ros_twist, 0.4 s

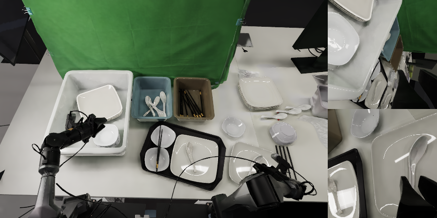R 188 -510 89, 59 15 -79, -39 -81 -44, 25. L 298 219 280, 70 -50 -51, 37 -36 86, 29. Camera -115 -37 1039, 55 -1 -84, 3 -100 3

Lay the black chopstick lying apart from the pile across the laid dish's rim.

right_twist: {linear: {x: 0.017, y: 0.009, z: 0.024}, angular: {x: 0.00, y: 0.00, z: 0.00}}
right_gripper: {position: 0.027}
left_twist: {linear: {x: 0.000, y: 0.000, z: 0.000}, angular: {x: 0.00, y: 0.00, z: 0.00}}
left_gripper: {position: 0.030}
